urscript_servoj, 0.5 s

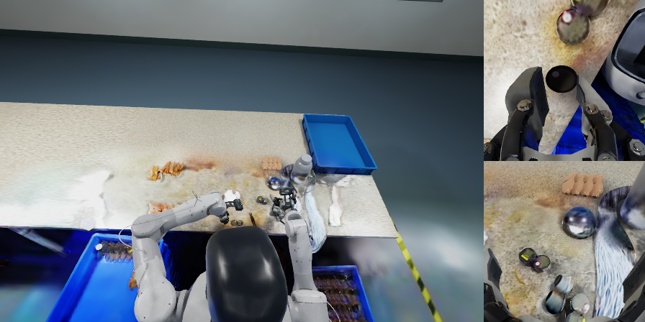R joints -81 -71 89 -118 -71 1 53, 556 -234 386, 95 16 -27, 17 -99 0, 126. L joints 13 -60 0 -89 11 -10 -69, 445 75 248, 8 -19 -98, -92 -39 0, 30. Camera -54 5 1363, 65 -1 -76, 2 -100 3
servoj([-1.4106, -1.2431, 1.5450, -2.0626, -1.2328, 0.0198, 0.9259]) # right
rq_move(0) # right
servoj([0.2241, -1.0515, 0.0061, -1.5492, 0.1890, -0.1811, -1.2015]) # left
rq_move(195) # left

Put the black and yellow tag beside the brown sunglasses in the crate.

servoj([0.2297, -0.8482, 0.0066, -1.6574, 0.1900, -0.2088, -1.1854]) # left
rq_move(203) # left
